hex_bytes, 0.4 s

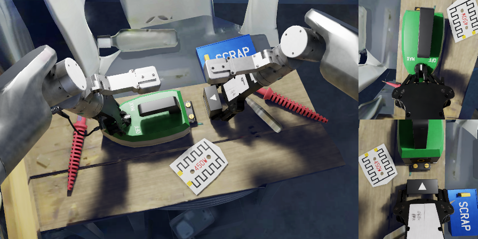R 78 1029 395, -62 76 -16, -25 0 97, 56. L -118 983 343, 32 94 11, 33 0 -94, 10. Camera 1119, 0 95 33, 100 0 0

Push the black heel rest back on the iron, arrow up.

8467FA88E800800800CAA7FE7F9803796804914FFF
